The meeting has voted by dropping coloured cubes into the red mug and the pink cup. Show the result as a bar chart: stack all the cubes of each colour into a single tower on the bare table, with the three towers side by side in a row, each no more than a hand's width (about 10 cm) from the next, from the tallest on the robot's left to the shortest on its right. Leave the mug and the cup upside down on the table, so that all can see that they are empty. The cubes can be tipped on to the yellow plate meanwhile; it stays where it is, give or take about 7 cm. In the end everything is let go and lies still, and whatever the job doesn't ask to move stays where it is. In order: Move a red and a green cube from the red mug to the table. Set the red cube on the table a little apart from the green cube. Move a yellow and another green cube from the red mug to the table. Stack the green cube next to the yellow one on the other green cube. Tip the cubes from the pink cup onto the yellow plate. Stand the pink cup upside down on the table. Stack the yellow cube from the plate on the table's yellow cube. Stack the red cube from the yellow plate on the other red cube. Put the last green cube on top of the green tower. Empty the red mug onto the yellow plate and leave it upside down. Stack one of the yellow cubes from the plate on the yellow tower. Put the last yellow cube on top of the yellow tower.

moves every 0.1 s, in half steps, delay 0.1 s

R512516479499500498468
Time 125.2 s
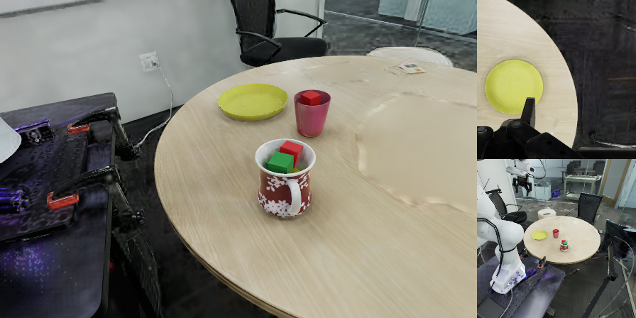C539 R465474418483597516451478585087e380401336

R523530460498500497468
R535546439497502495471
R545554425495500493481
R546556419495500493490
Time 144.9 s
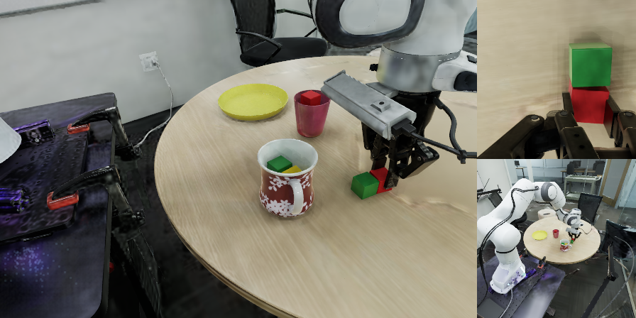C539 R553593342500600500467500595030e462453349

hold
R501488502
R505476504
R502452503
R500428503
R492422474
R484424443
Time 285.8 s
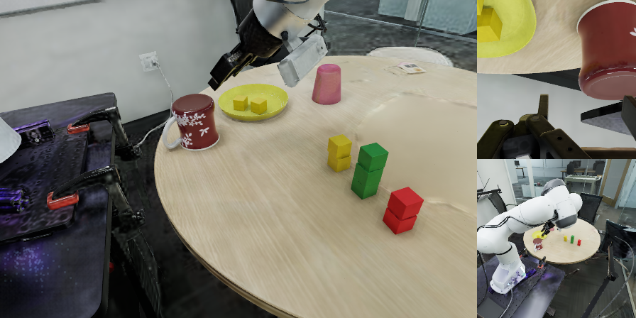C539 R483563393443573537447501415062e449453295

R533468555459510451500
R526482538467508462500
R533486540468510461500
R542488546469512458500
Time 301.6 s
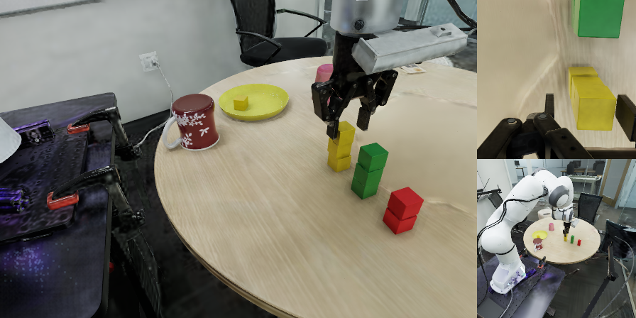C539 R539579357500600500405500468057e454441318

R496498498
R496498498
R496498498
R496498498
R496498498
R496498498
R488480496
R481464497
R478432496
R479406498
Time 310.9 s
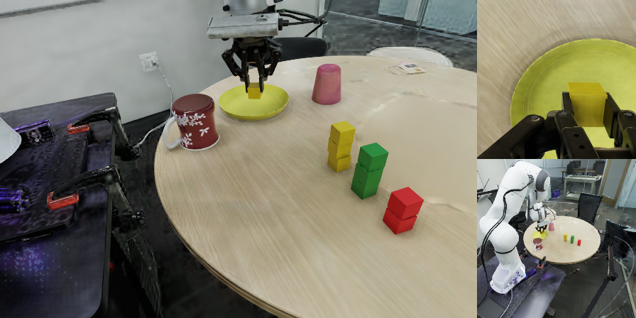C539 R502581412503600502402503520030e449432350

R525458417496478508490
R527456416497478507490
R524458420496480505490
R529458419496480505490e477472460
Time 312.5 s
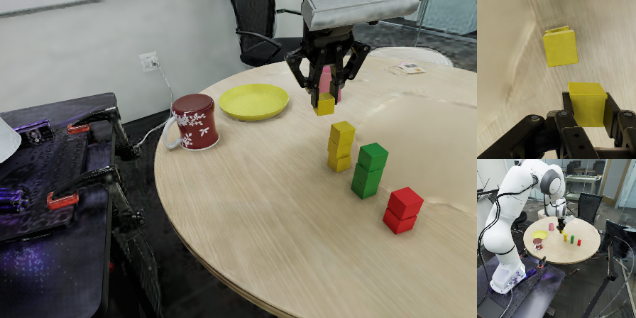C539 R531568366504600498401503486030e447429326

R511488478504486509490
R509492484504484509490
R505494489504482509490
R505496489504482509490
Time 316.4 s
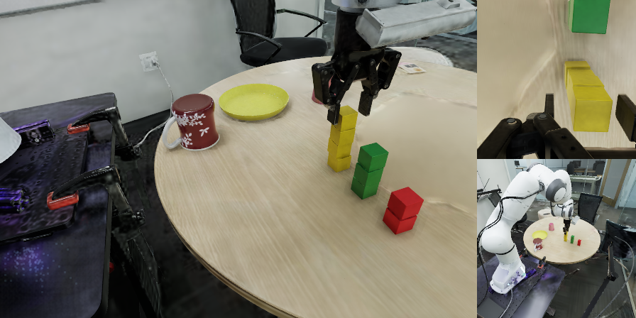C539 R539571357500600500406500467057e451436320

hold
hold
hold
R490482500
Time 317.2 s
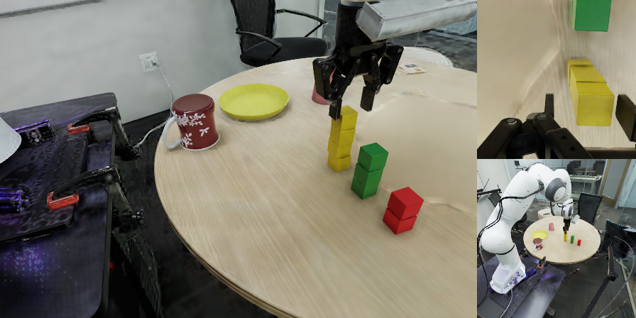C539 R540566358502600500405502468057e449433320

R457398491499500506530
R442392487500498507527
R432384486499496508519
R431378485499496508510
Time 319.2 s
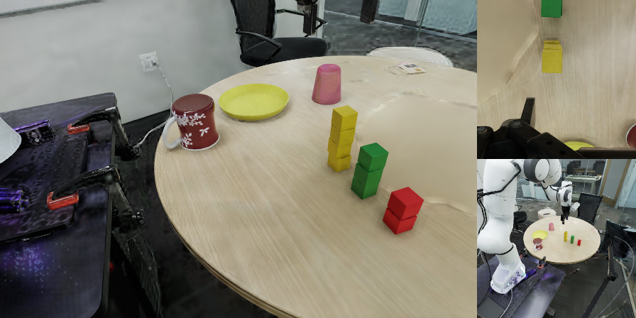C539 R530536356500600500406500467087e429414324

hold
hold
hold
hold
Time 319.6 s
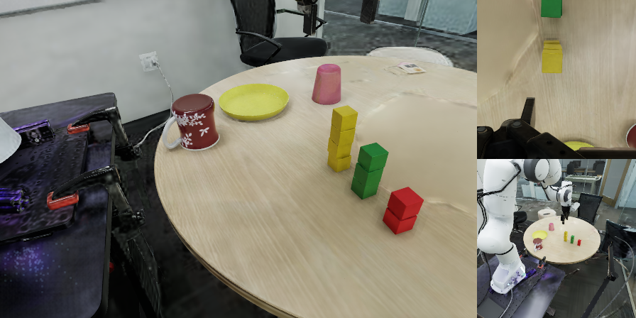C539 R530536356500600500406500467087e429414324

hold
hold
hold
hold
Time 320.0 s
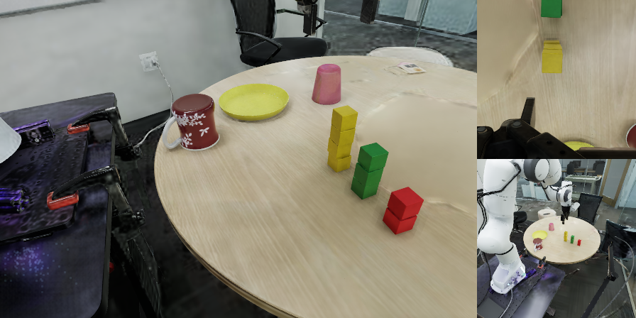C539 R530536356500600500406500467087e429414324

hold
hold
hold
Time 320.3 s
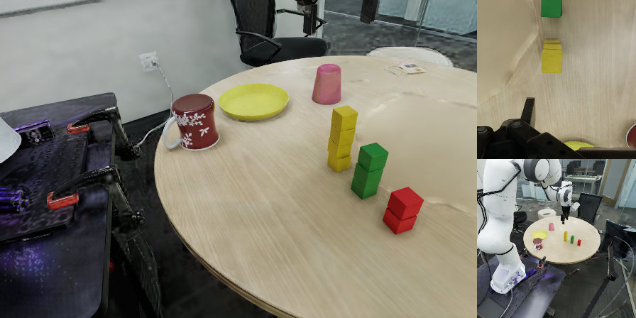C539 R530536356500600500406500467087e429414324

hold
hold
hold
R504500499
done
